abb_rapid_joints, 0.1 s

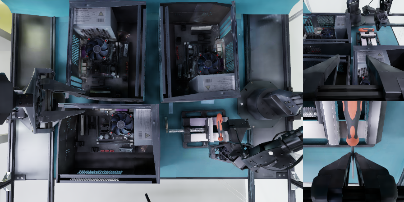R joints 42 -9 45 0 54 130, -169 -277 80, -1 1 -100, 4 -100 -1, 4. L joints 2 -56 47 -5 25 4, 2 187 352, 0 -95 -30, -100 0 1, 41. Camera -19 14 830, 5 -2 -100, -1 -100 2
T_ROB_R: MoveAbsJ [42.0,-9.4,44.7,-0.3,54.5,129.9], vmax, fine, tool0;
T_ROB_R: g_MoveTo 3.8;
T_ROB_L: MoveAbsJ [2.1,-55.8,46.9,-4.7,25.0,4.2], vmax, fine, tool0;
T_ROB_L: g_MoveTo 41.1;

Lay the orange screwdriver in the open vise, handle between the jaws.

T_ROB_R: MoveAbsJ [42.0,-8.2,45.8,-0.3,52.0,130.0], vmax, fine, tool0;
T_ROB_R: g_MoveTo 0.0;
T_ROB_L: g_MoveTo 41.9;
